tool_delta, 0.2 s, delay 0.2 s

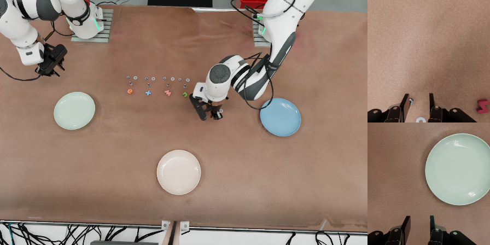R -545 859 520, 1 100 0, -49 0 -87, 32. L 140 985 373, 2 100 -2, -44 3 90, 33. Camera 1033, 1 95 31, 100 -1 0

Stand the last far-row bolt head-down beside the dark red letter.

R500500500500500500499 L478488496497501501499
